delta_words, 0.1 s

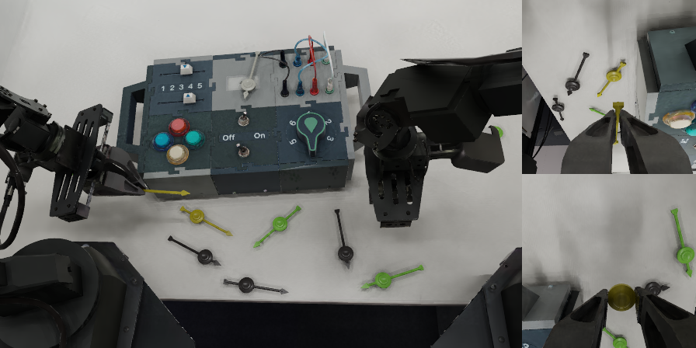R 115 594 257, 9 100 0, -3 0 -100, 20. L -223 595 275, 46 89 -4, 9 0 100, 2. Camera 706, -8 90 44, 100 8 0

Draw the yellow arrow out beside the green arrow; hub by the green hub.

R right 37 down 8 away 19 ccw 3 tipright 1 close 3 L left 38 down 1 away 7 ccw 2 close 2
